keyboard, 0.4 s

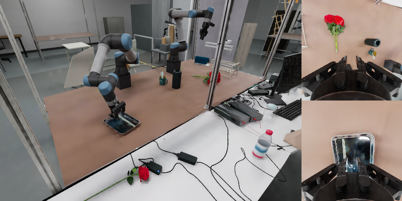R -224 673 914, 20 95 23, -68 31 -66, 28. L 577 278 1866, -22 96 -17, -76 -28 -59, 28. Camera 777, 0 51 86, 100 1 0

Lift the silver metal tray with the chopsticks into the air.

R> a37 f9 s12 k1 q1
